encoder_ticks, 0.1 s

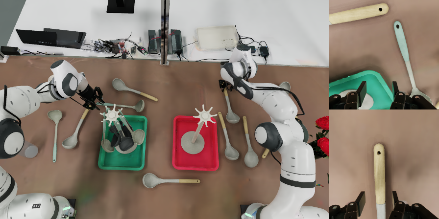R joints 0 65 16 -51 -15 105 6, 742 -411 54, -14 -3 -99, 14 -99 1, 50. L joints 7 23 -19 -114 -19 130 -63, 565 365 118, -13 -35 -93, 92 -38 1, 48. Camera 25 -16 1267, 42 0 -91, 4 -100 2
2051,2784,2227,1472,1883,3247,2116,50,2130,2314,1836,752,1830,3528,1335,48

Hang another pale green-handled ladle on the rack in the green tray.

2051,2784,2227,1472,1883,3247,2116,50,2141,2438,1838,838,1741,3587,1275,48
